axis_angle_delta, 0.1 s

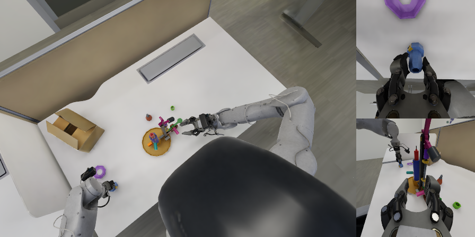R 341 -126 167, 39 92 9, 92 -39 0, 42. L 341 341 56, 0 0 -100, 5 -100 0, 32. Camera 189 17 1007, 24 -18 -95, -61 -79 0

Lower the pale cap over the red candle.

right position: 0.0 0.0 0.0; gripper: 4.3
left position: 0.2 0.0 0.3; rotation: -0.09 -0.89 -0.46 0.3; gripper: 1.1
